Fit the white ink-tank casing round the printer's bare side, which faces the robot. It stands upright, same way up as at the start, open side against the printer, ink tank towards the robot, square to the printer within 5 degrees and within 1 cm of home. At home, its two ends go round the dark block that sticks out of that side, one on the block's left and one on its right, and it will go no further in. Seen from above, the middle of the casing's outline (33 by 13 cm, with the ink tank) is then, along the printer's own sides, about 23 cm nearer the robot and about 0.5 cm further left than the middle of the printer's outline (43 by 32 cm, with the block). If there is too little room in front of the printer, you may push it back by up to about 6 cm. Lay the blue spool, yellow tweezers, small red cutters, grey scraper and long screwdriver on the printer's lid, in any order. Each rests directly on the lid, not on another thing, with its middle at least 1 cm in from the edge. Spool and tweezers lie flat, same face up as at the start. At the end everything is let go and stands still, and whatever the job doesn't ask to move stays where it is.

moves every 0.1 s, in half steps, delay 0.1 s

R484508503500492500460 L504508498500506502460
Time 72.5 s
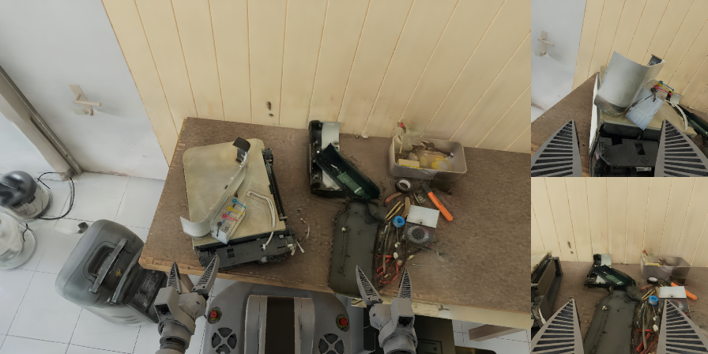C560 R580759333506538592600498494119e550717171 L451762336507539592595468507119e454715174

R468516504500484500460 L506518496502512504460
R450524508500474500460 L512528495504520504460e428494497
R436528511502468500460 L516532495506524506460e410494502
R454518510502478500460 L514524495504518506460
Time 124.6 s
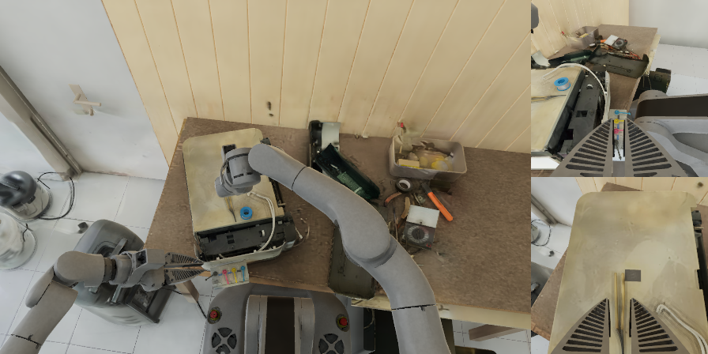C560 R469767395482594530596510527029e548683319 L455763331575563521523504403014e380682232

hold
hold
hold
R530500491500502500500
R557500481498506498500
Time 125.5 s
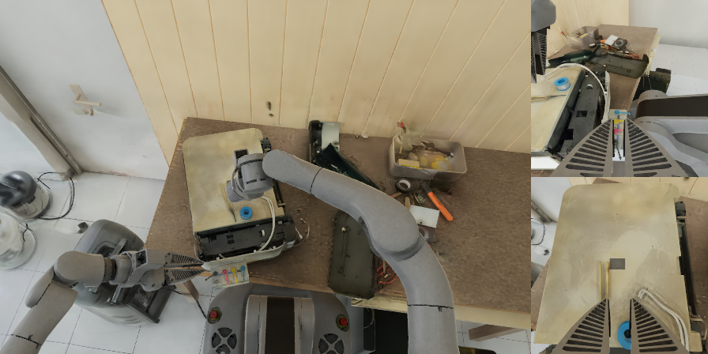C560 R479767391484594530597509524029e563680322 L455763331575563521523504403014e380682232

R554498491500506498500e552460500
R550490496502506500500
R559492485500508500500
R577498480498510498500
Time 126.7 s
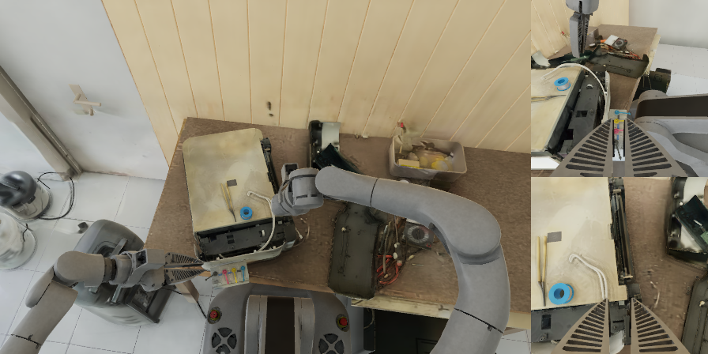C560 R514768379491596528599506511029e594667316 L455763331575563521523504403014e380682232

R546490492502506500500
R546492490500506500500
R559498483500508500500
R573500481500508498500
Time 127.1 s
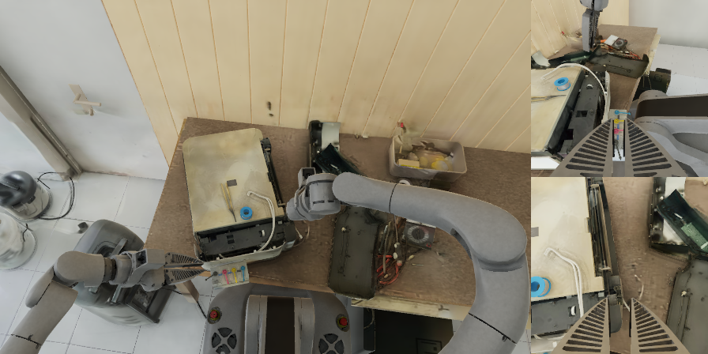C560 R525768376493596528600506506029e602663311 L455763331575563521523504403014e380682232

R552496492e529476475
R552498492500506500500e527474475
R557494487500508500500
R567498481500508500500
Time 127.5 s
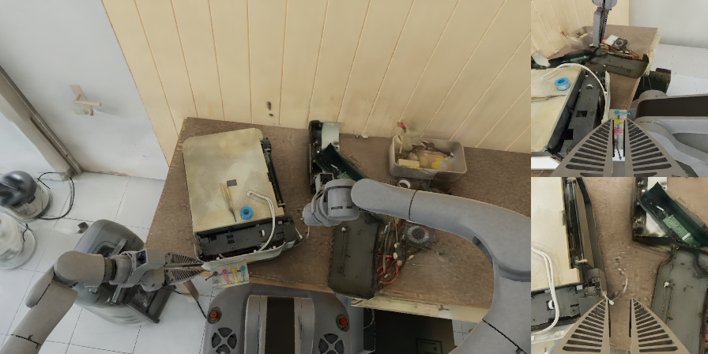C560 R537769372495596527600505502029e609660306 L455763331575563521523504403014e380682232

R548498490
R550500490500506498500
R563504483500506498500e528484465
R573506479500506498500e536484456
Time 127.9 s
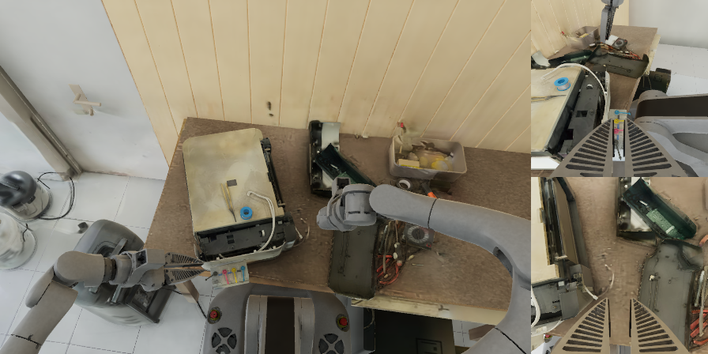C560 R548770368497596526600504497029e616660299 L455763331575563521523504403014e380682232

R542494492
R542500490502504500500
R559508481500506498500
R569510477498508498500e530496457
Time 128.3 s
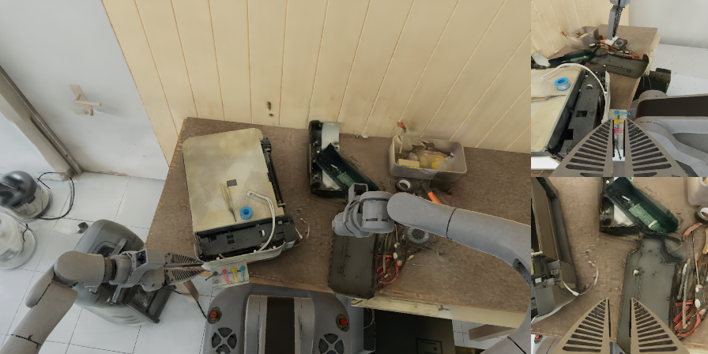C560 R559771365499596526600503494029e622658292 L455763331575563521523504403014e380682232

R545504486e517486471
R542500492502502500500
R557506485502504498500
R567512477500506498500
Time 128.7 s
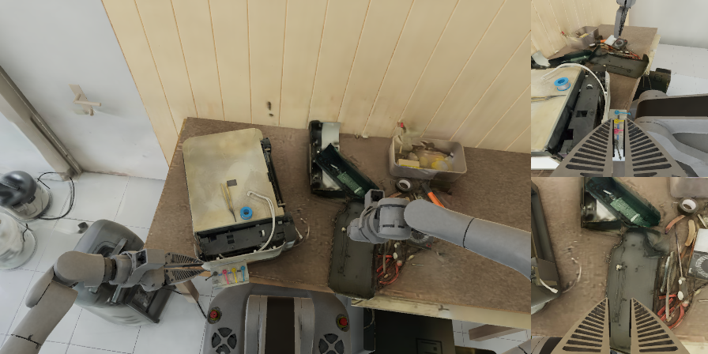C560 R570773361501597525599502489029e626658285 L455763331575563521523504403014e380682232

R543506486
R543506486500504500500e513494469
R559512481500504498500e516500461
R565508485500504498500
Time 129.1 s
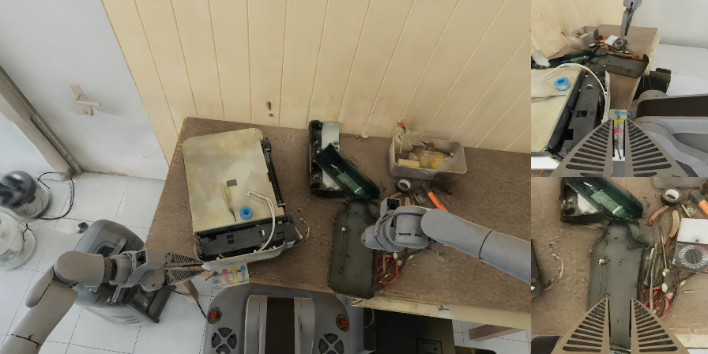C560 R582776357503597524599501486029e631660278 L455763331575563521523504403014e380682232

R542506492
R540516492500504500500
R551530486500504500500
R559538479500506500500
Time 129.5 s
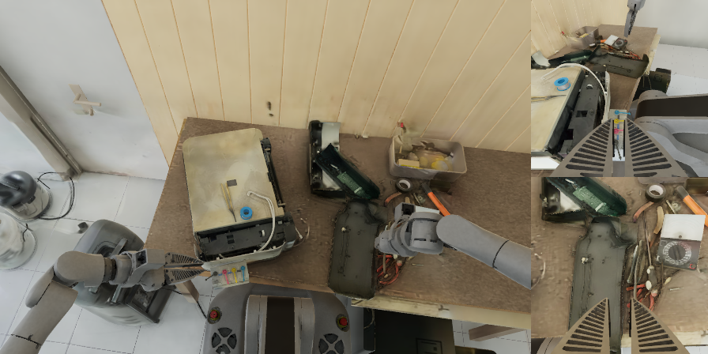C560 R592780354504597523599500483029e633663271 L455763331575563521523504403014e380682232

R536522490
R516534497
R512550499
R512560493e502536504
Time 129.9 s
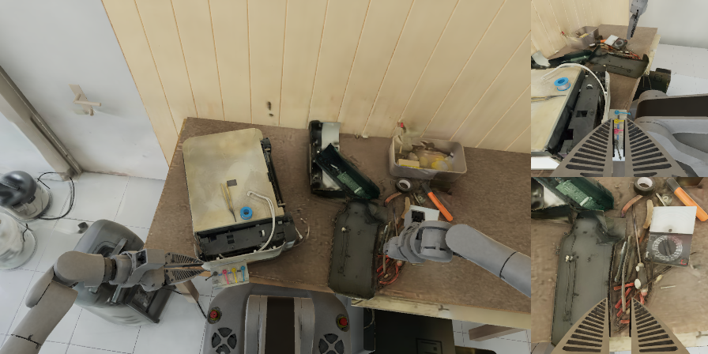C560 R598786352504597524598500481029e635667267 L455763331575563521523504403014e380682232

R512552493e502536504
R508536494
R502528498
R500522504
